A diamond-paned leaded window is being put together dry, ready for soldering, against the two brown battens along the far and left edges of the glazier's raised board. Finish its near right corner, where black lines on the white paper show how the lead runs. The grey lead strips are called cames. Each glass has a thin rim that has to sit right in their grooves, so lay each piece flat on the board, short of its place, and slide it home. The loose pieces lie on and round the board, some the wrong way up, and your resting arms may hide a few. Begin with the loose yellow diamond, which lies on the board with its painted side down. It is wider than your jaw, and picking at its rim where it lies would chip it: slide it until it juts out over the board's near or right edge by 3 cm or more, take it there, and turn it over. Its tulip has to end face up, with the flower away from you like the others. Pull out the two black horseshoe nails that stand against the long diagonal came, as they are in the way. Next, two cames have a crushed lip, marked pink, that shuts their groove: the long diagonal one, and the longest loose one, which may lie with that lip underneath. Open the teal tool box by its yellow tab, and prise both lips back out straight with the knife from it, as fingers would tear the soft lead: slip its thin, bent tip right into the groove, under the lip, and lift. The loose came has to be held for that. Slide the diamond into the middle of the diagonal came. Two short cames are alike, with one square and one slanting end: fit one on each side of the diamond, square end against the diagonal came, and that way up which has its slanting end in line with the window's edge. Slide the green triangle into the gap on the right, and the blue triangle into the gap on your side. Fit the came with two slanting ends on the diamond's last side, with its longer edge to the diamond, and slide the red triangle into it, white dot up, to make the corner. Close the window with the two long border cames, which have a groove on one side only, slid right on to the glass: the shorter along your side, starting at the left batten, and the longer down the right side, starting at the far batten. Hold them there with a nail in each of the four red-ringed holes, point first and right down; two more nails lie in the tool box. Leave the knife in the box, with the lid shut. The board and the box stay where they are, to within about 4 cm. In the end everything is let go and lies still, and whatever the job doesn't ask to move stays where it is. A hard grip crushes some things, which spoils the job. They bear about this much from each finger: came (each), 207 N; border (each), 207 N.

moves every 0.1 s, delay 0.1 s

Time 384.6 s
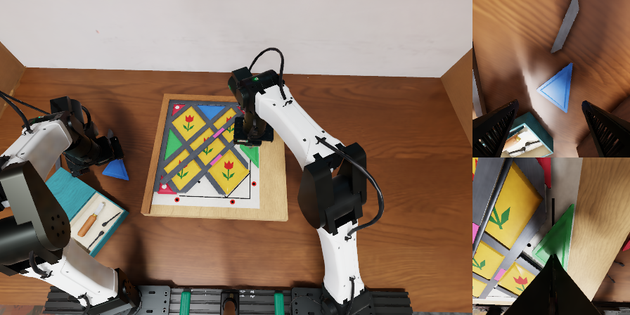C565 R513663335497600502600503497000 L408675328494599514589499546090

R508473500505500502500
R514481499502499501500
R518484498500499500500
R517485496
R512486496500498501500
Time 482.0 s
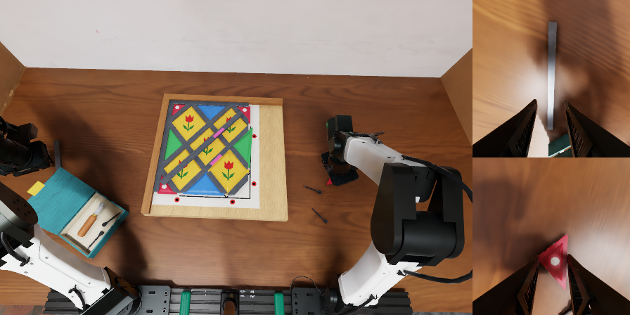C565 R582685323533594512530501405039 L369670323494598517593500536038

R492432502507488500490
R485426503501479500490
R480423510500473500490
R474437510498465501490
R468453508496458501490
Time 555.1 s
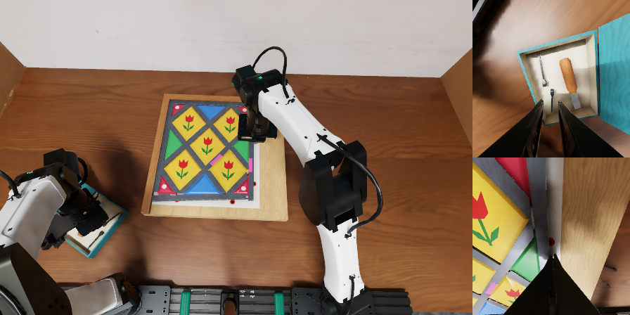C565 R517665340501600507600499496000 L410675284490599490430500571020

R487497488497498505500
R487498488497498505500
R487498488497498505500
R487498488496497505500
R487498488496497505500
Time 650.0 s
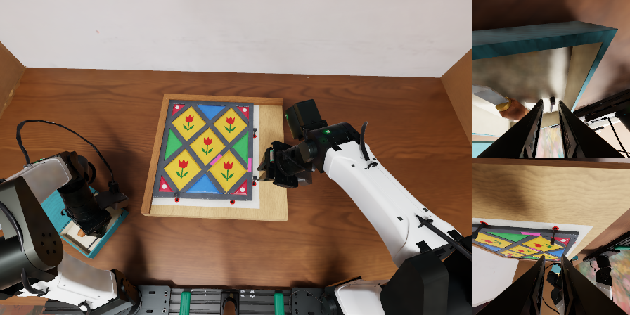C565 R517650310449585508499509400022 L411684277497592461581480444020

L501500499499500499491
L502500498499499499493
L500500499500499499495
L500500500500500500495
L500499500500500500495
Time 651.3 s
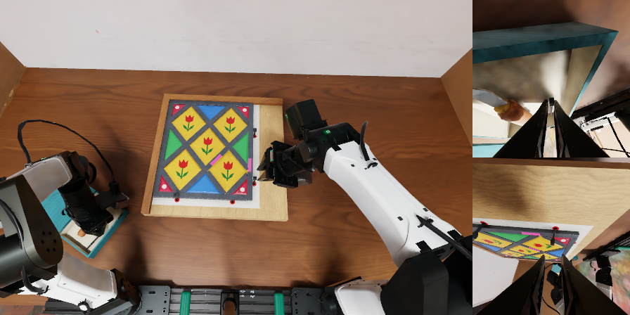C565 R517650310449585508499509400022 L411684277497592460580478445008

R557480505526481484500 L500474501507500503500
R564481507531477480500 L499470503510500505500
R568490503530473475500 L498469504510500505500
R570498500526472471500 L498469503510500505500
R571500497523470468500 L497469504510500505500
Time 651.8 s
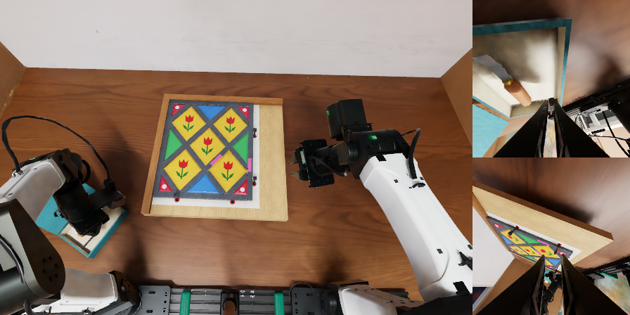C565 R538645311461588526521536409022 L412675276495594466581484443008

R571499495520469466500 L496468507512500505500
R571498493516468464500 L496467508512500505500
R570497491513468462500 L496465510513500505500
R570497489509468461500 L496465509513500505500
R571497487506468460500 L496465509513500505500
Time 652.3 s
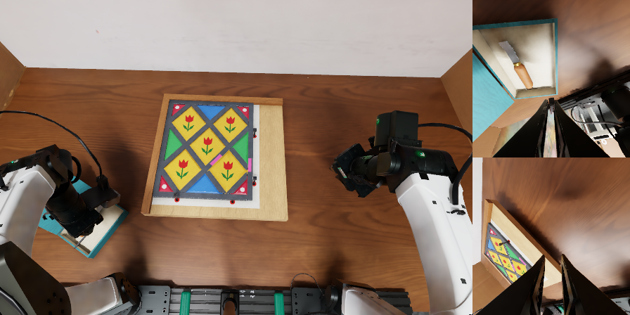C565 R565646309485591538561539431022 L412666275491596474581493442008

R571496485501468459500 L496474508510500504500
R570496483497468459500 L496482508508500503500
R548496487496476469500 L508471518513502506500
R526497491496484480500 L519454530521504511500
R510497495498490489500 L531452541531504513500
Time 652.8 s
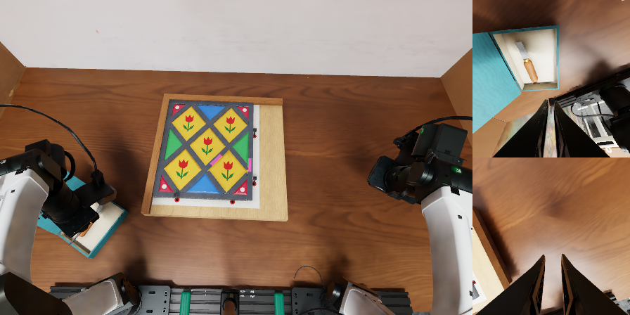C565 R589646304510591540590509456022 L414658278486598483580501440007

R507496497499495493500 L538460543536502511500
R506495497500497495500 L544471538537499506500
R506495498500499496500 L548478532536498501500
R504496498 L552484523534497495500
R503497499 L554485519533497490500
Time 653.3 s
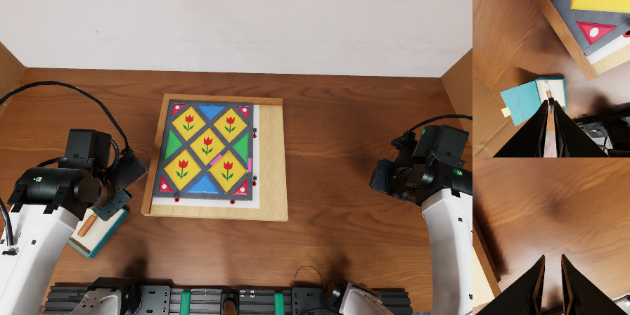C565 R591646303514591540593502463022 L434646296479592532571537440007

R501498500 L555485514531497485500
L555484510529497481500
L556485504526498477500
L556485501524499474500
L555485495520500471500
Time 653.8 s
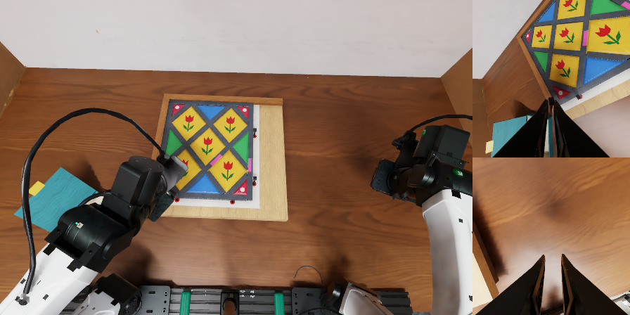C565 R591645303515591539593501463022 L462642302502574567576543451007

L553485492517501470500
L552485487514503468500
L551486484511504467500
L548487479506505466500
L547488477503506466500
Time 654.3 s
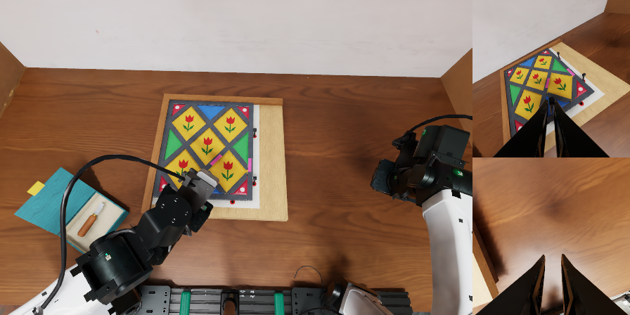C565 R591645303515591539593501463022 L489637298538548579583520448007

L535499481501504473500
L523511486500502480500
L508528493499500490500
L500534497499498496500
L497533500
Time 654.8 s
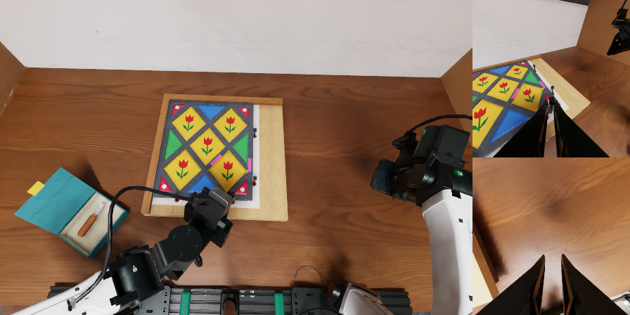C565 R591645303515591539593501462022 L503640292556531576581496442007

L497529500499498500500
L498522501498499502500
L499516501498499503500
L500505502
hold
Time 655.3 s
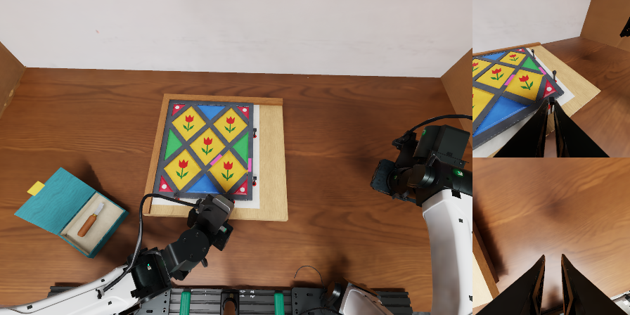C565 R591645303515591539593501462022 L502653292554537576582498443007

L500495501501499497500
L500495500501499497500
L499496500
L498496501
L499496501
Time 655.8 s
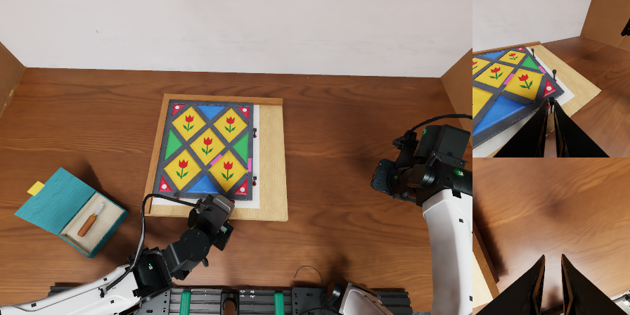C565 R591645303515591540593501462022 L502654292554537576582497443007

L499495501
L499496501
L499498501
L500499500
hold
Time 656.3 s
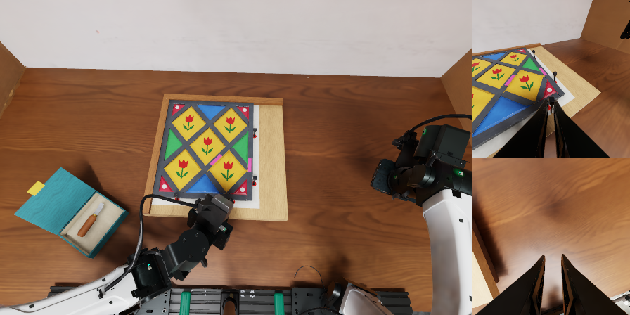C565 R591645303515591540593501462022 L502652292554535576582496444007

hold
L501502503
L501503506500500501500
L502505504
L501507505499501503500
L502506507499502502500
L503505506499502502500
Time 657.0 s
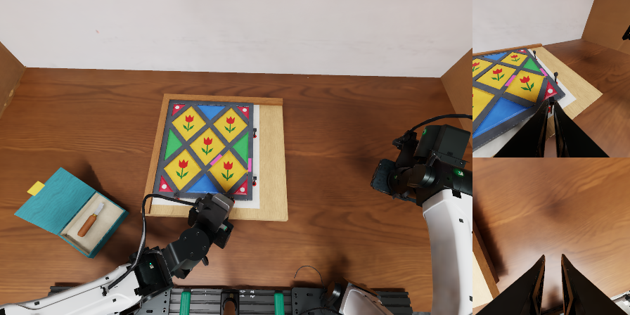C565 R591645303515591540593501462022 L502653293553535577583496445007

L504505506499503503500
L505504507499503503500
L505502507
L506499504
L506498503
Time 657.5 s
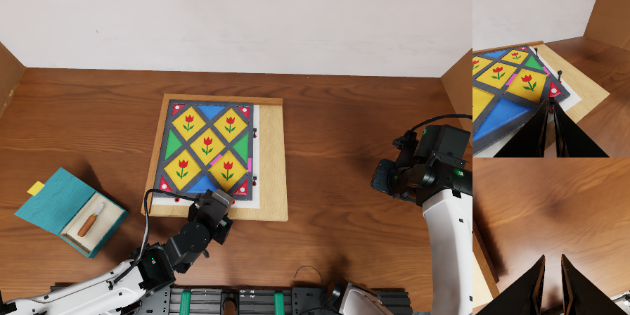C565 R591645303515591540593501462022 L502655295552537577583497445007

L506498503
L506498503
L505498503
L504498502
L503498501
L503498500
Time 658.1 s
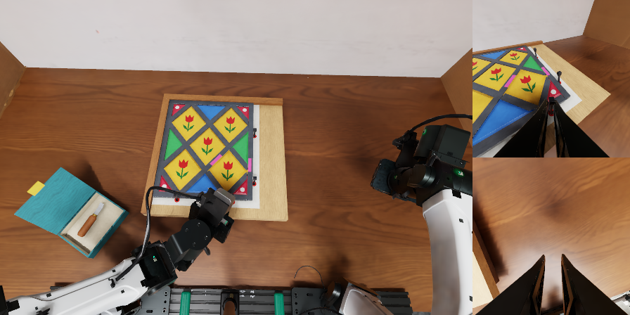C565 R591645303515591540593501462022 L502655296553538576582498443007

L502498501
L501498501
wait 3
L499499501
L498500502
L499502502
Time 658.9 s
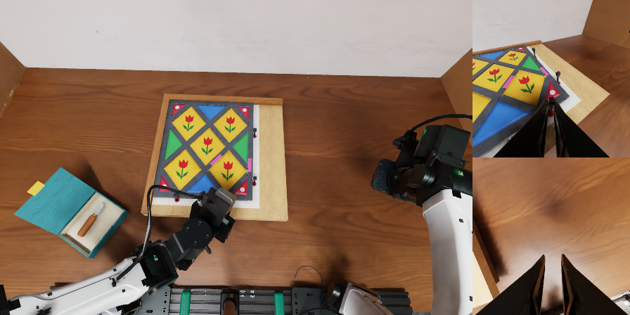C565 R591645303515591540593501462022 L503655296553538576582498443007

L500504500500500500500
L500507499499500502500
L500508499
L500506499
L499506499
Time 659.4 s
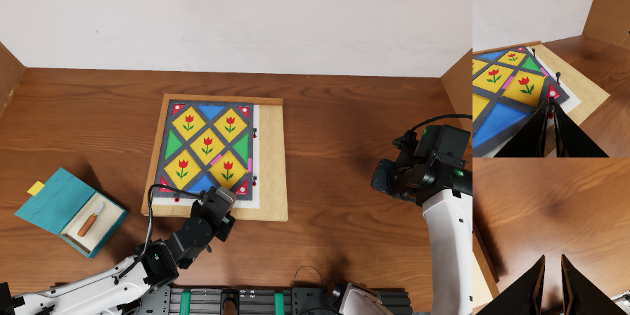C565 R591645303515591540593501462022 L503655297554537575582497443007

L499506498
L499506498
L499506498
L498506499
L498506499
L498506499
L497503498
L496499498500500500500
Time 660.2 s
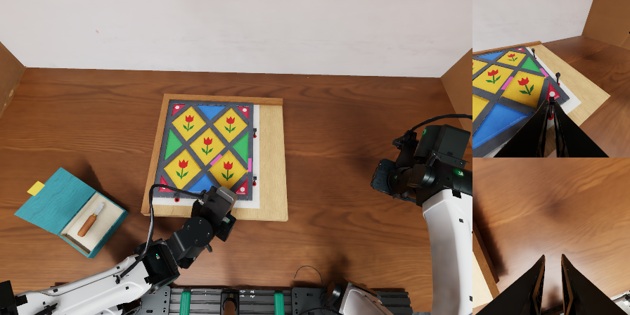C565 R591645303515591540593501462022 L504655297554537576582497443007

L495496497
L496489497502500497500
L496490498502500497500
L497493498
L497498498
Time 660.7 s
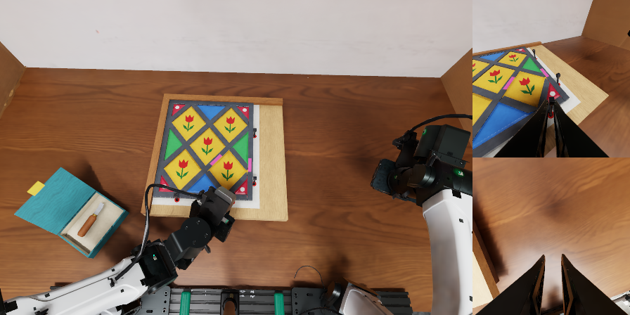C565 R591645303515591540593501462022 L503654296554537575582497443007

L497498498
L497498498
L497498498
L497500499
L497503499
L497504499
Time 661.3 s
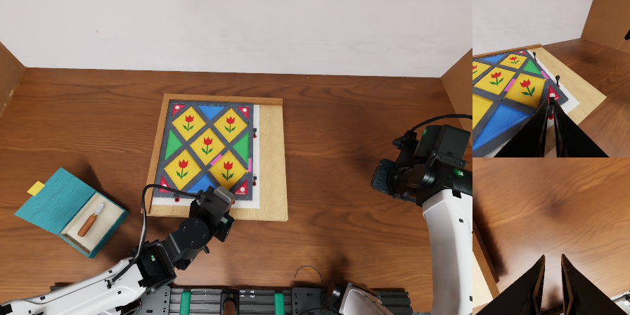C565 R591645303515591540593501462022 L503653296555536576582497443007

L498502499
hold
L500503500
L500507500499500502500
L501506501
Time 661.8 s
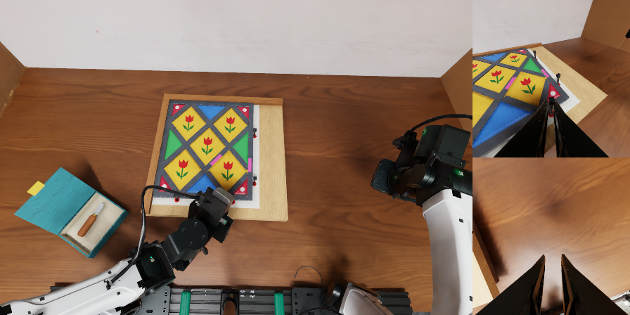C565 R591645303515591540593501462022 L502654296554536576582497443007

L501505501
L501503501
L501502501
L501502501
L501502501
hold
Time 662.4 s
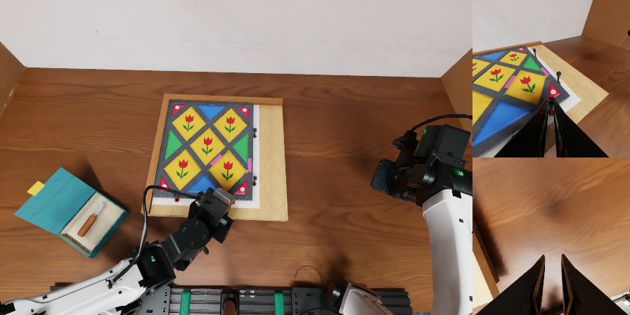C565 R591645303515591540593501462022 L502655296554537575582497443007

hold
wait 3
L501500501
L501502501
L501503501
L500505500499500501500
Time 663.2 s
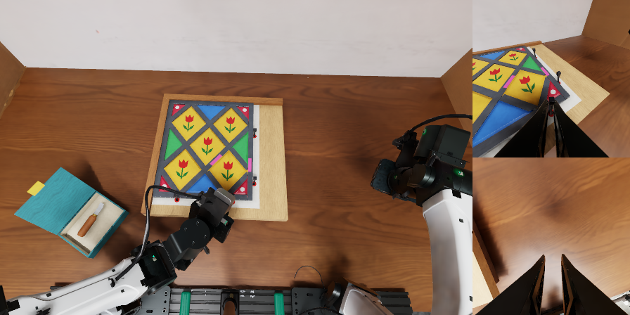C565 R591645303515591540593501462022 L503655296554537575582498443007

L500507500
L499506500
L499505499
L499502499
L499502499
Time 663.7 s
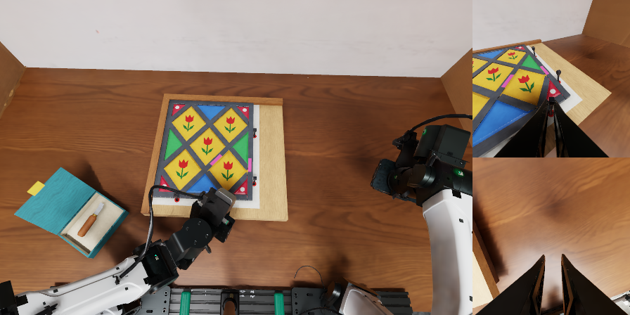C565 R591645303515591540593501462022 L503656296554538575582498443007

L499502499
L499502499
L499502499
L499501499
L499501499
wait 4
L500504500499500502500
L500507500
L501509501498500503500
L501512501498500503500
L501512501498500504500
L502512501498500504500
L502507501
L502504501
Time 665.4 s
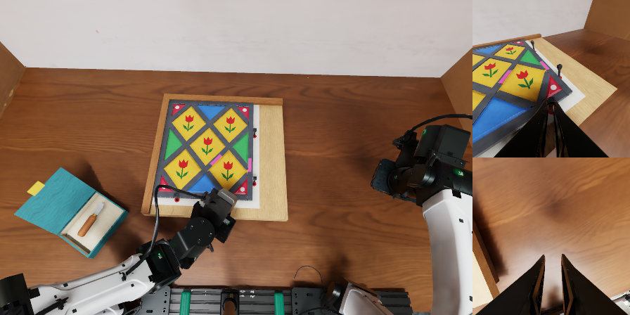C565 R591645303515591540593501462022 L503660296552541574582499443006

L502502501
L502502501
L502502501
L501502501
L502502501
L501502501
L501502501499500501517
L501502501499500501517
L501490500501500497510
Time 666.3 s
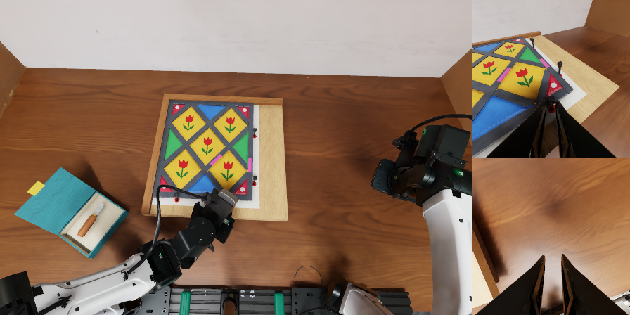C565 R591645303515591540593501462022 L503662296551544574582501443017

L502474499504500493500
L501466498506500490500
L500462497507500489500
L499473498505499492500
L500485498502499495500
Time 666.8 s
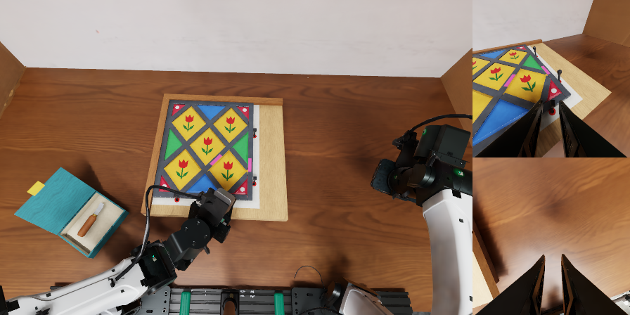C565 R591645303515591540593501462022 L502655296553537576582498443022

L500485499502500495500
L500476500503500493500
L489468513501495496500
L480465526497490501500
L469464539494485503495
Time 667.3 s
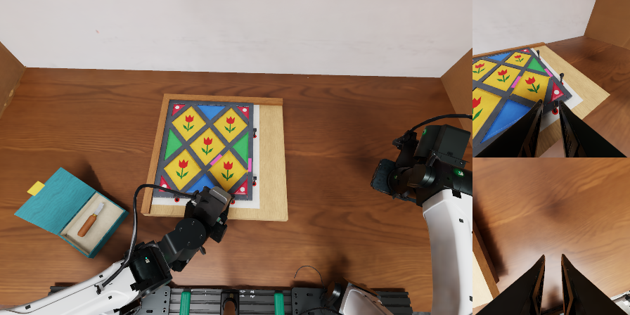C565 R591645303515591540593501462022 L498652297549540577584499446022

L464465545493483503495
L457474544490483504494
L455481542488483504500
L452486538487483504500
L451487535487483503500
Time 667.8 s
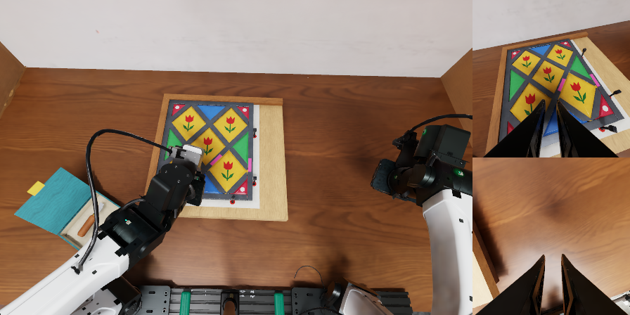C565 R591645303515591540593501462022 L478647315519560578596504474015

L448487531487483501495
L446487529487483500495
L444487524486483499500
L443488522486483498500
L441488517487483496500
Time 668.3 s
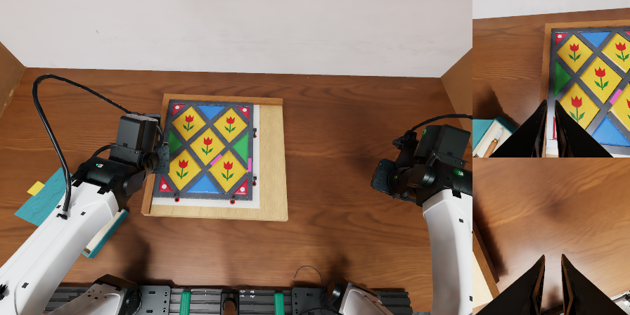C565 R591645303515591540593501462022 L451647325492580560600508503011

L440489514487483495500
L440490509487483493495
L440490507488482493495
L440491502489482491495
L439491499489481491500
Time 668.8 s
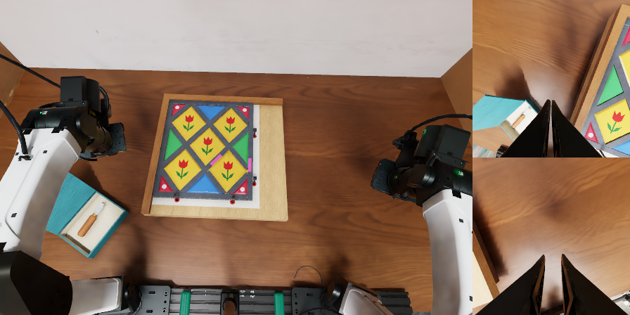C565 R591645303515591540593501462022 L422646327482593531595508531001

L439492494490481489500
L440493492491481489500
L441493486492481488505
L442494484493480487500
L444497480494480487500
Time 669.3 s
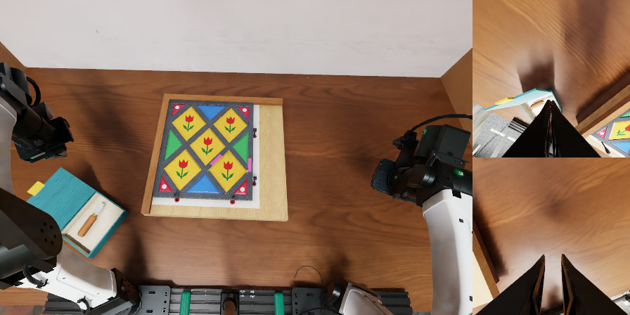C565 R591645303515591540593501462022 L395645320490599505581505558000

L445502478495480487500
L450513476495481486500
L453523476497481487500
L472518486499488491500
L489507496502495495500
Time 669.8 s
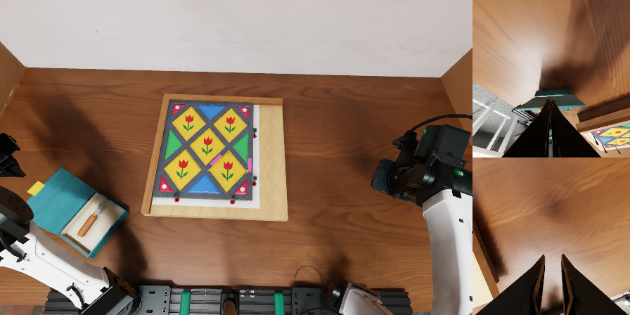C565 R591645303515591540593501462022 L371651308509599491561502579000

L499496505504499498500
L501493507504501499500
L502494506504501500500
L502496506503501500500
L501497504
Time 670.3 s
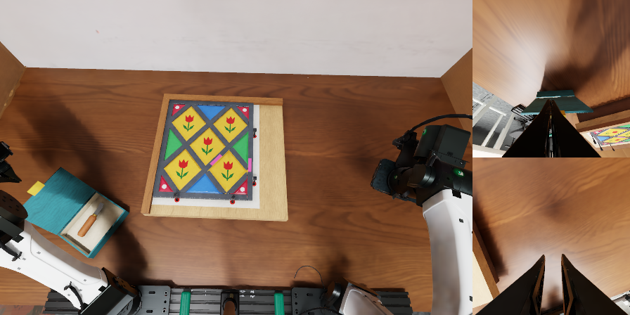C565 R591645303515591540593501462022 L370652306512599492558500581000

L501497503
L500498503
L500498502
hold
hold
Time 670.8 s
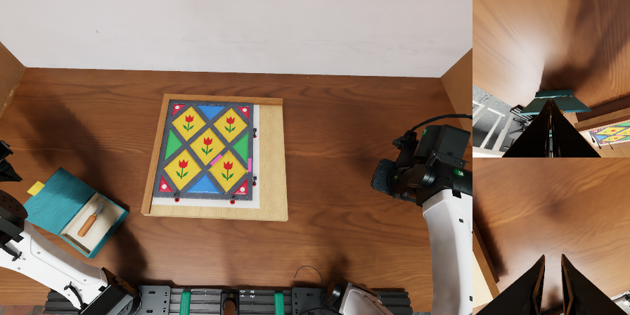C565 R591645303515591540593501462022 L370652307512599493559498581000

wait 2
L500509500
L499519500
L502528497
L505529494498500498500
L505518494
L506508494
